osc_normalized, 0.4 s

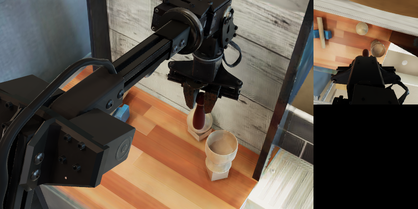R 405 37 164, 1 0 -100, 27 -96 0, 17. Camera 37 -170 672, 50 38 -78, 61 -79 0

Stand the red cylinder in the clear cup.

[0.047, -0.181, 0.033, 0.004, 0.005, -0.078, 0.65]
